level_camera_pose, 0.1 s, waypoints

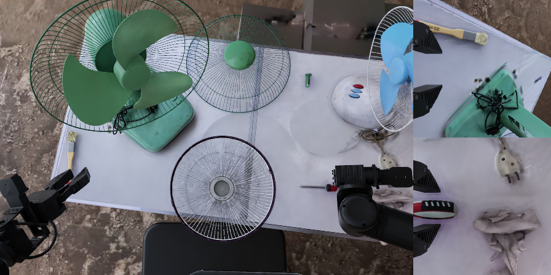R 425 978 66, 31 95 0, -1 0 -100, 50. L -363 904 100, 21 76 62, 95 -31 7, 49. Camera 993, 0 98 22, 100 0 0
R606745266531595500499500400050 L409726275521576562595469507049

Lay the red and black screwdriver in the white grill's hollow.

R606745266530595500499500400050 L401726281510578562598482507050
